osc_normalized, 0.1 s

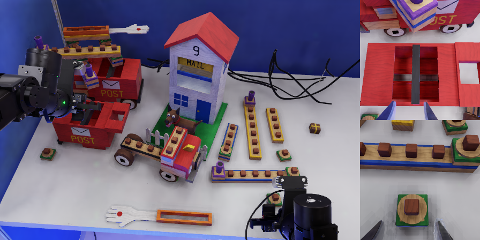R 356 -266 27, 79 3 -62, 4 -100 0, 44. L 549 220 159, 64 -8 -76, -14 -99 -1, 26. Camera 8 -6 701, 68 -4 -73, -2 -100 3

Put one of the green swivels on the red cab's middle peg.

[0.030, 0.003, -0.024, 0.000, 0.000, 0.000, -0.03, 0.022, -0.004, -0.048, 0.000, 0.000, 0.000, 0.42]
